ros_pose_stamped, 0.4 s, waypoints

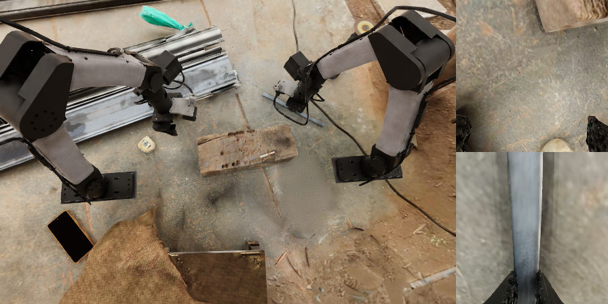R 269 -249 23, -1 0 -100, 81 -58 -1, 16. L 199 187 113, -22 -21 -95, -97 18 18, 84. Camera -88 65 828, 24 -6 -97, -8 -100 4
right_pose: {position: {x: 0.2690, y: -0.2493, z: 0.0232}, orientation: {x: -0.889, y: -0.457, z: 0.007, w: 0.003}}
right_gripper: {position: 0.0156}
left_pose: {position: {x: 0.1995, y: 0.1866, z: 0.1132}, orientation: {x: 0.639, y: -0.753, z: 0.011, w: 0.153}}
left_gripper: {position: 0.0840}

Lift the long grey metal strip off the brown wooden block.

right_pose: {position: {x: 0.2730, y: -0.2505, z: 0.0253}, orientation: {x: -0.888, y: -0.461, z: 0.003, w: 0.003}}
right_gripper: {position: 0.0000}
left_pose: {position: {x: 0.1920, y: 0.1808, z: 0.1077}, orientation: {x: 0.627, y: -0.758, z: 0.000, w: 0.180}}
left_gripper: {position: 0.0853}
